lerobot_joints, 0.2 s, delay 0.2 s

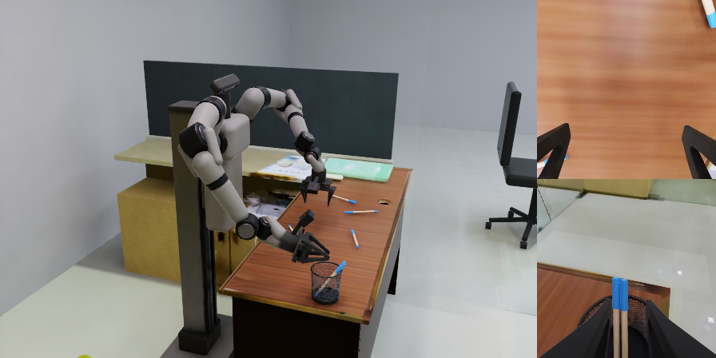R joints -73 70 -114 -93 85 -40 3, 488 -334 148, 92 20 -33, 21 -98 0, 28. L joints -54 73 -75 -141 -7 57 -58, 341 186 89, -3 1 -100, -100 -1 3, 89. Torso joints 560. Base. Camera 748 -1625 857, -30 89 -34, 95 32 0
{"right_j1.pos": -73.2, "right_j2.pos": 70.3, "right_j3.pos": -113.7, "right_j4.pos": -93.0, "right_j5.pos": 85.3, "right_j6.pos": -40.1, "right_j7.pos": 2.9, "right_grip.pos": 31, "left_j1.pos": -53.6, "left_j2.pos": 73.4, "left_j3.pos": -75.1, "left_j4.pos": -140.7, "left_j5.pos": -6.7, "left_j6.pos": 57.4, "left_j7.pos": -58.2, "left_grip.pos": 99, "t1.pos": 560.0, "forward.pos": 0.0, "left.pos": 0.0, "turn_left.pos": 0.0}

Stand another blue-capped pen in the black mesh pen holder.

{"right_j1.pos": -89.0, "right_j2.pos": 84.6, "right_j3.pos": -118.9, "right_j4.pos": -104.8, "right_j5.pos": 83.8, "right_j6.pos": -29.9, "right_j7.pos": -0.8, "right_grip.pos": 39, "left_j1.pos": -53.6, "left_j2.pos": 73.4, "left_j3.pos": -75.1, "left_j4.pos": -140.7, "left_j5.pos": -6.7, "left_j6.pos": 57.4, "left_j7.pos": -58.2, "left_grip.pos": 99, "t1.pos": 560.0, "forward.pos": 0.0, "left.pos": 0.0, "turn_left.pos": 0.1}
